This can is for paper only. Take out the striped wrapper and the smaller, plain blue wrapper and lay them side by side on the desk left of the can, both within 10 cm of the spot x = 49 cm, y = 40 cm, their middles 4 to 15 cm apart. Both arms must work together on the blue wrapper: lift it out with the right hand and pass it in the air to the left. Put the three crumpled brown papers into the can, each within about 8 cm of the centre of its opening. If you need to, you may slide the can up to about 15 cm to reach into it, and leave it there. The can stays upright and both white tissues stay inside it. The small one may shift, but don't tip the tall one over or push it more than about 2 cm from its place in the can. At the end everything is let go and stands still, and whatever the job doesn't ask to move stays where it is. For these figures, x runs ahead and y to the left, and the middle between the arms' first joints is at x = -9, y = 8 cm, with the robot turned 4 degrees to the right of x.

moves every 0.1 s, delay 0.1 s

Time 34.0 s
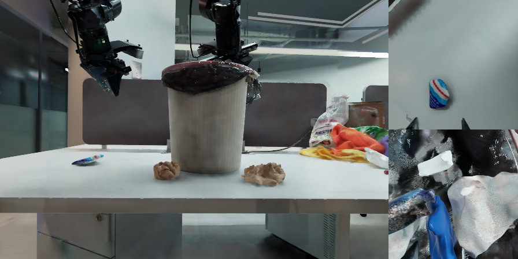C501 R519474395514576563588461527036 L443480387500573568581540457035

hold
hold
R500501500499500501465 L500494496500505497500
R500501500499500501465 L500487493501510495500
R501500499500500500480 L500483490502513494500
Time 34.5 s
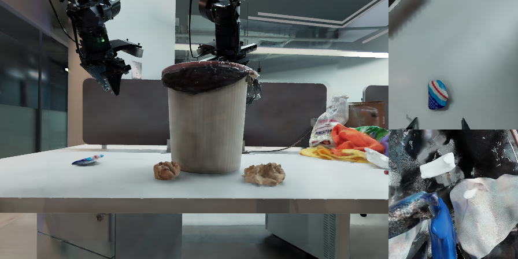C501 R518474395513576563588462527015 L443477386507572569581537454035

R501500499500500499487 L500484489502514494500
R501499499500500500487 L501486488501515493500
R502499499500501500487 L502486488501515493500
R495486496504500499490 L502487487501515494500
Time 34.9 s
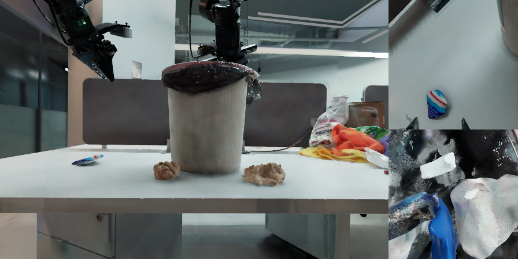C501 R519474395513576563588462527014 L441469382526568569575530441035

R488473492508500498490 L501488487501514494500
R488473493508500498490 L502492490500510496500
R485471493507494502490 L502490489500511496500
R486472492504490505490 L502487488501513495500
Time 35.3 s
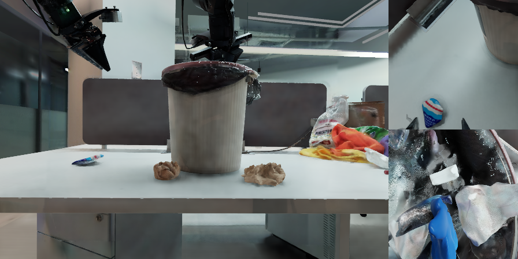C501 R514467392513572568587459527014 L442465379538565566570527433035

R480473491502485507490 L501482486502515493500
R476476489501482508490 L502481486502515493500
R473482487500480508490 L504482485501516493500
R471483487501479508490 L504482485501516493500
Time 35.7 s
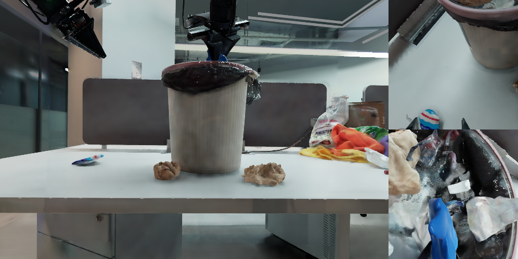C501 R508459388493572569583466544014 L440457376553559561561524424035

R470485487503479508490 L504483486501516492500
R470485487505480508490 L504484486500515492500
R471484488506480509490 L505483486500515492500
R471482488507480509490 L505482486500516492500
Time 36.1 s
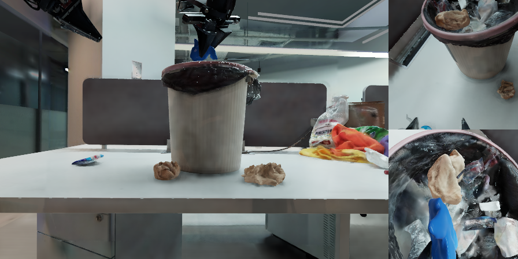C501 R497455382468568566571472564014 L441448371570550551547521414035

R472483488507480509490 L506482486500516492500
R471483488507480509490 L507481485500516492500
R471483487507479509490 L509480485500516492500
R472483486507479509490 L512481484500516491500
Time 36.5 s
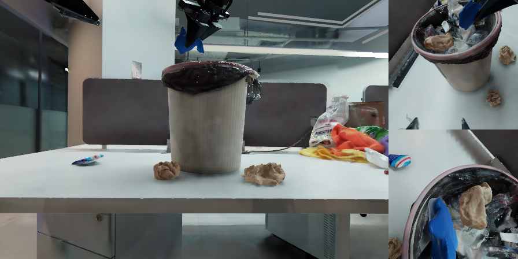C501 R489452378449562560559474577014 L442440369580544540535520409035

R473483485507479509490 L514485485500514489500
R474483485507480510490 L516487487501512488500
R476484486506481509490 L518491491501512489500
R479485488506483508490 L520494493501511490500
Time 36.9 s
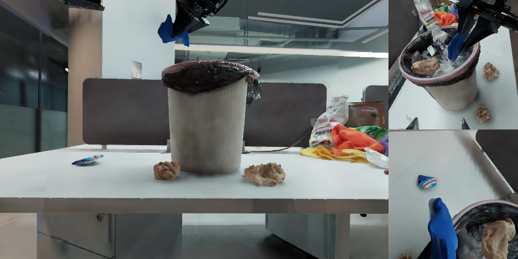C501 R481448373431553549542474587014 L446435365590533529523520405035

R483487491505486507490 L518498494500509491500
R486490493504488506490 L515500497500506495500
R488492494503490504490 L512500499499503499500
R490494496503492504490 L510501499
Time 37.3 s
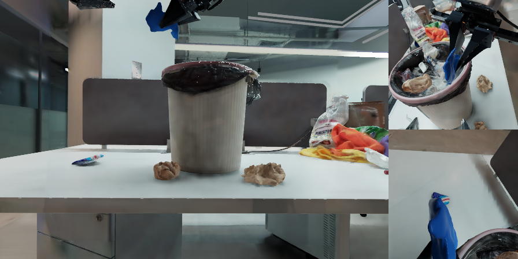C501 R476445369421546540529472591014 L452434364593528522517520404035

R491494496503493504490 L509504500498501501500
R491493496503493504490 L508505501498501502500
R491494496503493504490 L509505500498501502500
R492495497502494503490 L507504500497500501500
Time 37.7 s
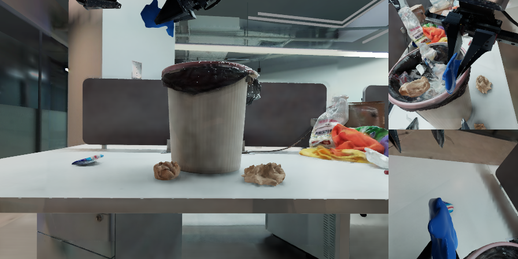C501 R474444368417543535524471593014 L455435365593531522516521403035

R494495498502496502490 L504504500497500501500
R496497499501498502490 L501503499
R497498499 L501503498
R498498500 L501504499
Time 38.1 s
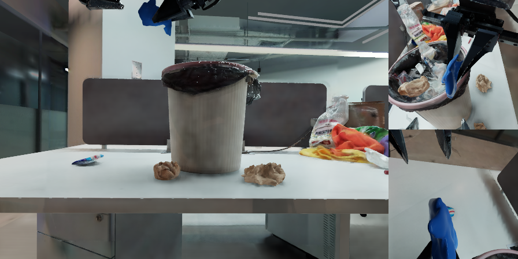C501 R473444368416543534523470593014 L455435365592532522516520403035

R498497500 L501503499
R498496500 L501503499
R498497500 L501501499
hold
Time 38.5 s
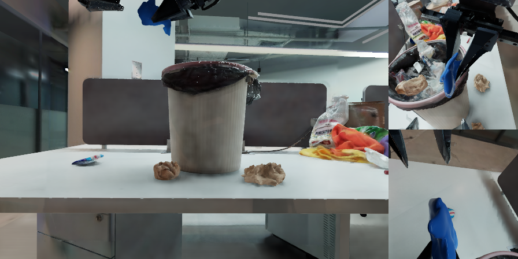C501 R473443368416542534522470593014 L455436365592532521516518403035

hold
hold
hold
L512502500
L522503500
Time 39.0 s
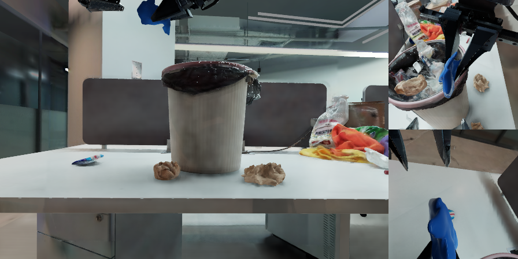C501 R473443368415541534522470593013 L457437365593532520515518403035

L524502501
L517499502
L512500503
L510501504
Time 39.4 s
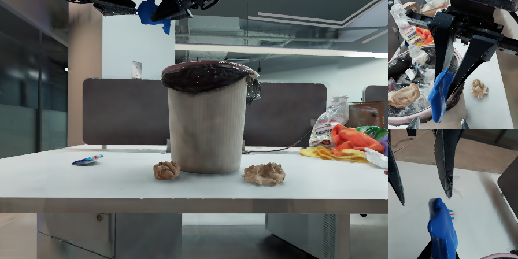C501 R473443368415541534522470593013 L465439365593532519514518403035

L508500504
L507500503
L506500502
L506500502501499500500
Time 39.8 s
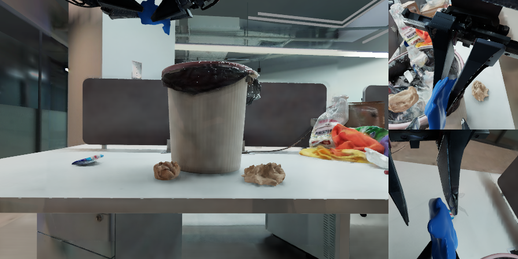C501 R473443368415541534522470593013 L469440366593532519515517403035

L506499502
L505498502
L502497502
L499497501
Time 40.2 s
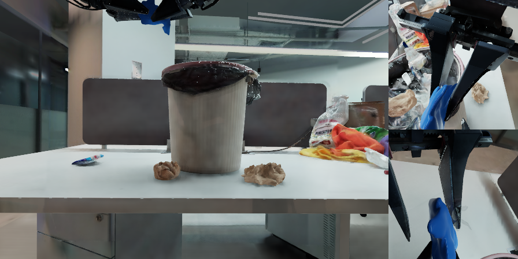C501 R473443368415541534522470593013 L471440366593532519514517403035

L499498501
L499498501
L499497501
L499498501
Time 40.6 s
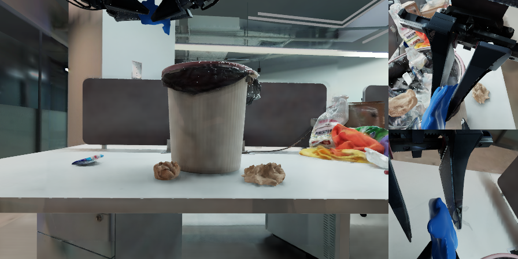C501 R473443368415541534522470593013 L471440366593532520515518403035

hold
hold
hold
hold
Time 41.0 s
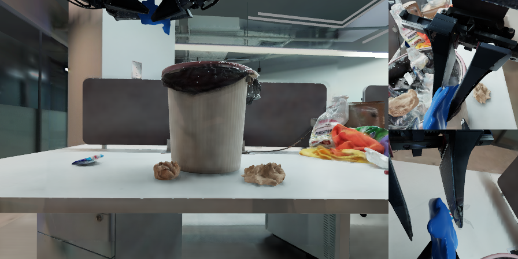C501 R473443368415541534522470593013 L470440366593532520515518403035

hold
L500499500500500500465
L500499500500500500465
L500500500500500500479
L500500499500501500494
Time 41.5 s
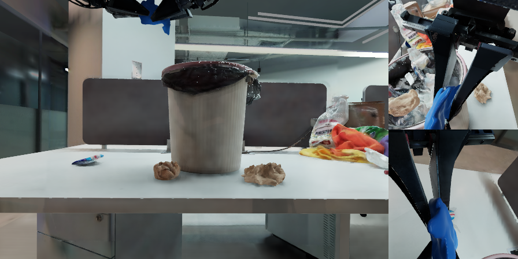C501 R473443368415541533522470593013 L470440366592532521515518403006

L500500499500501500495
hold
hold
hold
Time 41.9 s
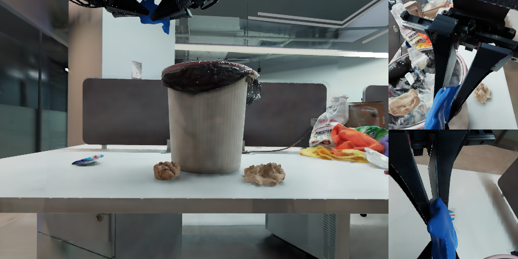C501 R472443368415541533522470593013 L470440366592532521515519403005

hold
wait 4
R500501500500500500528
R500501500500500500528
R500500500500500500521
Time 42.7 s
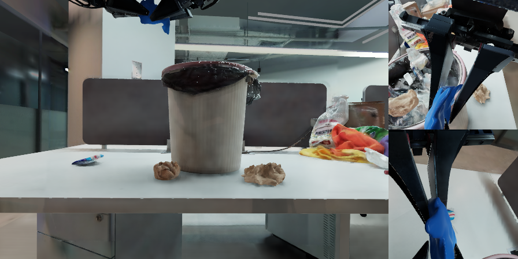C501 R473443368415541534522470593037 L470440366593531519514518403005

L499501502
L499501502
L500501502
L500501502
L499501502
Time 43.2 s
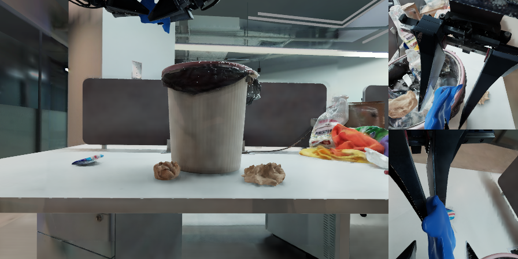C501 R473443368415541534522470593040 L470439366593531520514518403005

hold
R507496497 L486496498
R513493494 L472491495
R513493493 L472490492
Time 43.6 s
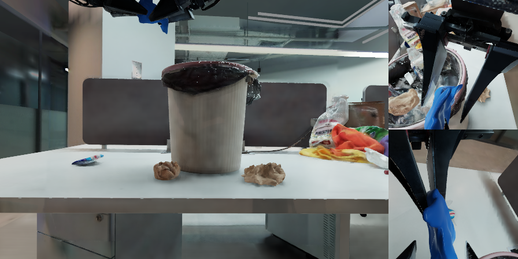C501 R475442368416541535523470593040 L464438366592533522516519403005

R516491491 L473498495495497497496
R519493489 L470505499490494496496
R519493488498498499500 L468505502489492495496
R521498488498498498500 L470507504489492495496
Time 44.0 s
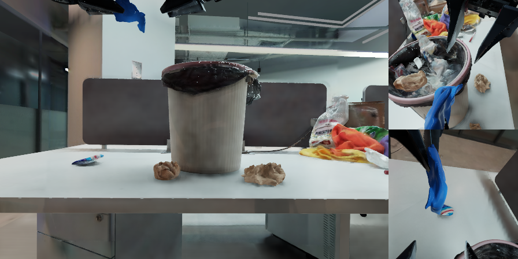C501 R482439365416541534523470593040 L451440367591532528526509404005

R523506486497498498500 L472513507489492494496
R521508487497499498500 L476513507490493494496
R520510488497499498500 L476516509489492494496
R521514488496498498500 L476517511489491494496
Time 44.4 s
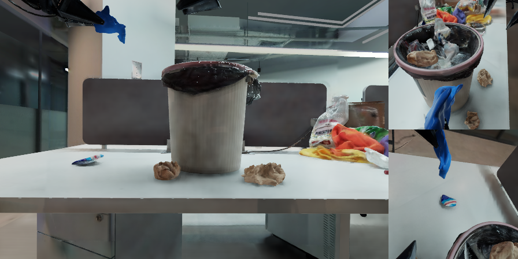C501 R490441362417544533522472593040 L442445370589532533536497407005

R518513488496498498500 L480515510490492495496
R518515489497498498500 L480516511490492495496
R519518489497498497500 L477519512489490494496
R515515490497498498500 L481517511490492495496
